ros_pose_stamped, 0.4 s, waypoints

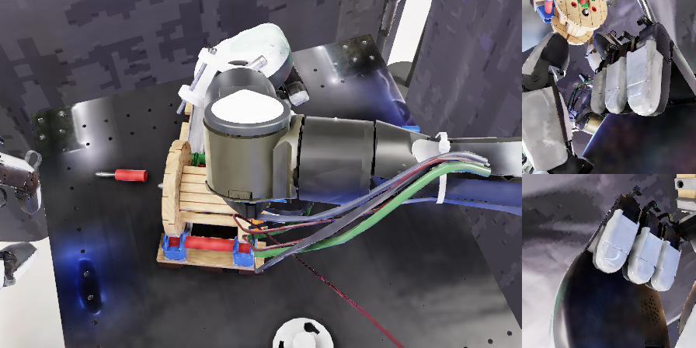R 514 -20 135, 2 21 -98, -97 22 2, 0, tips 34 82 66, 33 57 71, 25 75 6, 39 75 -6, 52 74 -22. L 456 211 182, 0 -65 -76, 91 -32 27, 25, tips 23 -94 69, 22 -42 71, 23 -72 9, 39 -70 -3, 56 -67 -12. Camera 171 74 698, 47 -14 -87, -29 -96 0
right_pose: {position: {x: 0.5143, y: -0.0203, z: 0.1355}, orientation: {x: -0.619, y: 0.778, z: 0.076, w: 0.076}}
right_gripper: {position: 0.0000}
right_thumb: {thumb_x: 0.0337, thumb_y: 0.0816, thumb_z: 0.0659}
right_index: {index_x: 0.0330, index_y: 0.0566, index_z: 0.0706}
right_middle: {middle_x: 0.0246, middle_y: 0.0748, middle_z: 0.0062}
right_ring: {ring_x: 0.0394, ring_y: 0.0751, ring_z: -0.0061}
right_little: {little_x: 0.0522, little_y: 0.0742, little_z: -0.0223}
left_pose: {position: {x: 0.4561, y: 0.2109, z: 0.1818}, orientation: {x: 0.790, y: 0.506, z: -0.185, w: 0.292}}
left_gripper: {position: 0.0254}
left_thumb: {thumb_x: 0.0229, thumb_y: -0.0940, thumb_z: 0.0688}
left_index: {index_x: 0.0222, index_y: -0.0417, index_z: 0.0707}
left_middle: {middle_x: 0.0227, middle_y: -0.0722, middle_z: 0.0087}
left_ring: {ring_x: 0.0393, ring_y: -0.0705, ring_z: -0.0032}
left_little: {little_x: 0.0558, little_y: -0.0671, little_z: -0.0122}

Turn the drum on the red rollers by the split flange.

right_pose: {position: {x: 0.4773, y: -0.0044, z: 0.1411}, orientation: {x: -0.623, y: 0.776, z: 0.060, w: 0.084}}
right_little: {little_x: 0.0522, little_y: 0.0742, little_z: -0.0224}
left_pose: {position: {x: 0.4561, y: 0.2109, z: 0.1819}, orientation: {x: 0.790, y: 0.506, z: -0.185, w: 0.292}}
left_gripper: {position: 0.0315}
left_thumb: {thumb_x: 0.0229, thumb_y: -0.0931, thumb_z: 0.0686}
left_index: {index_x: 0.0222, index_y: -0.0424, index_z: 0.0705}
left_middle: {middle_x: 0.0228, middle_y: -0.0722, middle_z: 0.0088}
